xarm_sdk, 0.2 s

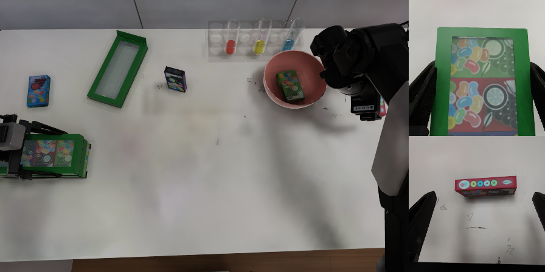R 446 -377 86, 10 -76 -64, -96 8 -25, 98. L 329 326 64, -1 -79 -61, -100 2 0, 86. Camera 183 14 622, 30 -1 -95, -2 -100 0
right.set_servo_cartesian([445.6, -377.2, 85.9, -158.6, -46.8, -110.7])
right.set_gripper_position(846)
left.set_servo_cartesian([328.8, 325.5, 63.5, -179.6, -52.3, -91.4])
left.set_gripper_position(749)

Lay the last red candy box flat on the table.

right.set_servo_cartesian([446.9, -379.0, 83.2, -158.5, -47.1, -110.7])
right.set_gripper_position(848)
left.set_gripper_position(698)
